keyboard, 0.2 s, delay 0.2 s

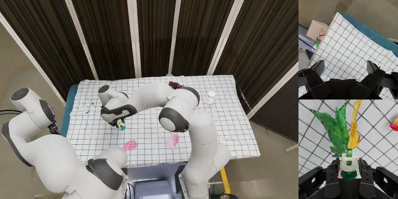R -202 1107 521, 15 97 -18, 76 0 65, 37. L -503 895 394, 0 100 0, -57 0 82, 85. Camera 1210, 0 84 54, 100 0 0

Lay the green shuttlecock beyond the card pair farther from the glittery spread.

R> a2 f10 q1 x17
